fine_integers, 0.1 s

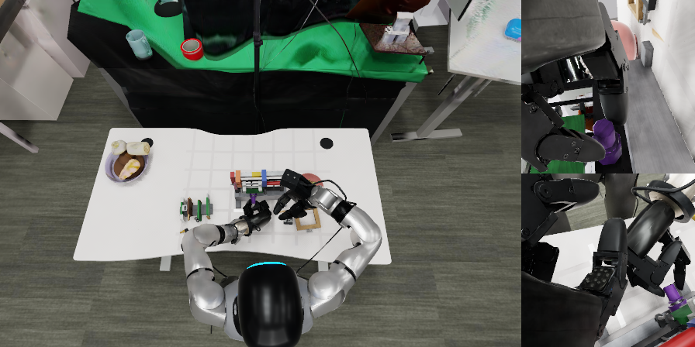R 253 -63 202, -59 76 -27, 67 28 -69, 22, tips -8 72 127, 1 104 125, -44 50 62. L 348 21 75, 95 14 -27, 6 78 63, 22, tips -14 -73 125, -13 -104 124, -52 -47 58. Camera 1 3 1077, 42 -2 -91, -8 -100 -2
25340,-6277,20194,-13904,-12101,-756,2204,-819,7217,12689,76,10390,12506,-4376,5049,6205,34805,2116,7460,5181,18119,5941,2163,-1438,-7281,12513,-1314,-10358,12427,-5159,-4746,5838

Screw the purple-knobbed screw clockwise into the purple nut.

25325,-6285,20184,-13910,-12094,-748,2753,-818,7239,12686,80,10373,12501,-4376,5049,6204,34952,1718,7969,3649,19152,4088,2704,-1429,-7354,12495,-1309,-10343,12423,-5159,-4746,5837
